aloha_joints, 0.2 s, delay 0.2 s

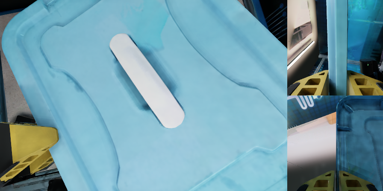R joints 27 135 135 75 -56 -100, 378 35 542, -25 80 55, -93 -36 11, 2. L joints -13 60 77 18 68 51, 178 106 564, 10 -97 21, -7 -22 -97, 16. Camera 172 13 761, 15 -3 -99, -20 -98 0
[-0.218, 1.045, 1.341, 0.320, 1.189, 0.896, 0.18, 0.474, 2.352, 2.359, 1.311, -0.976, -1.741, 0.02]

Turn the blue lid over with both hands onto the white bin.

[-0.218, 1.040, 1.362, 0.264, 1.218, 0.924, 0.00, 0.470, 2.331, 2.360, 1.277, -0.970, -1.785, 0.00]
